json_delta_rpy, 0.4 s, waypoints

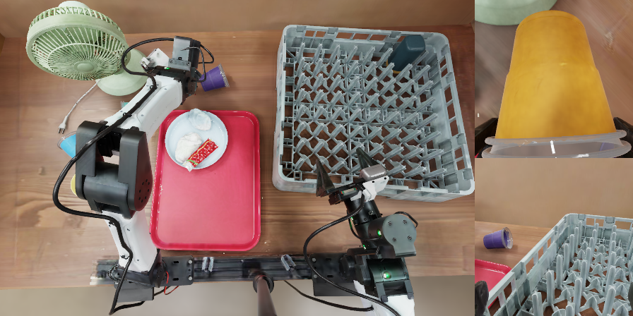R 239 -199 194, 96 26 -4, 26 -97 -2, 94. L 514 207 90, 53 31 -78, 71 -68 21, 77. Camera 65 30 783, 30 0 -96, -2 -100 -1

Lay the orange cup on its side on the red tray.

{"right": {"position": {"x": 0.0, "y": 0.0, "z": 0.1}}, "left": {"position": {"x": -103.1, "y": -33.2, "z": 37.6}, "rotation": {"roll": 3.8, "pitch": -4.4, "yaw": -24.0}, "grip": 0.79}}
